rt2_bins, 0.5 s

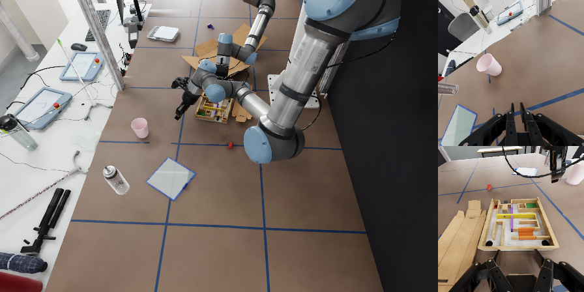R 414 62 13, 11 58 -81, 98 -18 0, 79. L 610 275 70, 52 20 -83, -30 -87 -39, 18. Camera 372 1111 1020, 2 -57 -82, -100 -3 -1

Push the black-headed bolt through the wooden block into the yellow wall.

0 128 128 128 128 128 128 23 156 134 137 101 93 174 204
